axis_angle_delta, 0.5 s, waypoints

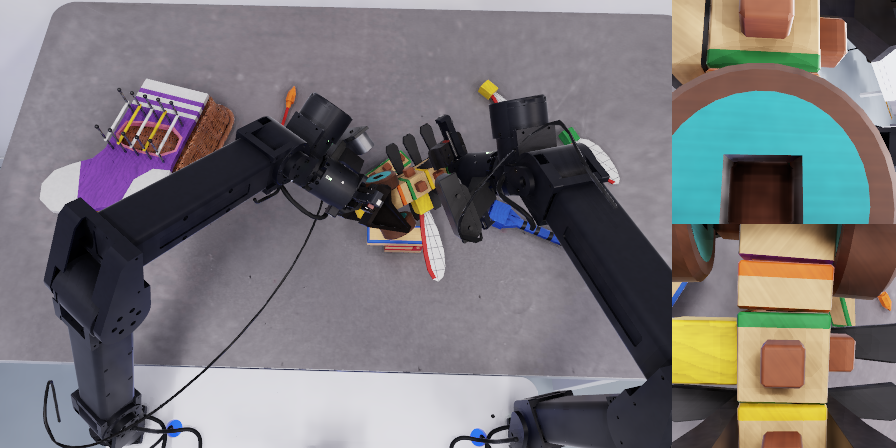R 353 -143 168, 38 53 -76, 63 45 63, 31. L 276 -93 156, -30 -82 -49, -48 -32 82, 51. Camera -12 -14 824, 39 1 -92, 3 -100 0

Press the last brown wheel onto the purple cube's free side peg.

right position: -1.8 1.4 -0.4; rotation: 0.43 0.47 0.77 5.9; gripper: 1.6
left position: 0.0 0.1 0.0; rotation: 0.54 0.81 -0.22 0.2; gripper: 3.6
